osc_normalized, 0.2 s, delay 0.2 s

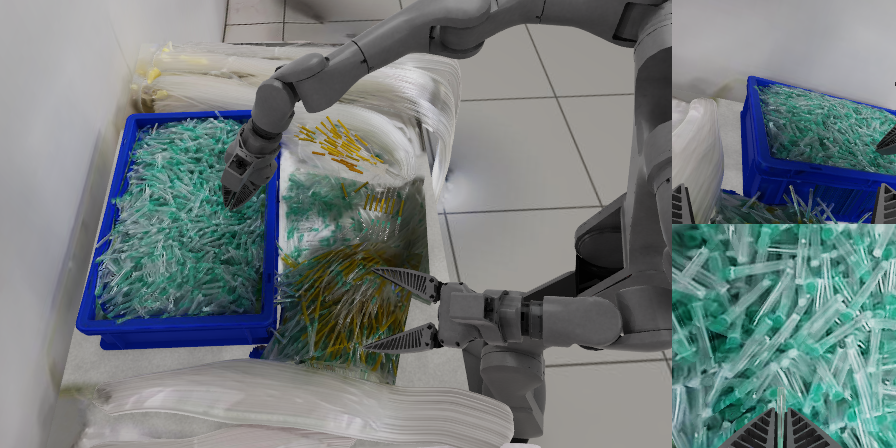R 720 33 132, 38 14 -91, 91 -19 35, 4. L 360 257 244, 94 0 -35, 11 -94 31, 119. Camera 328 649 1068, 14 -55 -83, -97 -25 0

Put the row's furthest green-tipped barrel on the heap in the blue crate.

[0.003, 0.000, -0.017, 0.000, 0.000, 0.000, 1.00, 0.000, 0.000, 0.000, 0.000, 0.000, 0.000, -0.99]
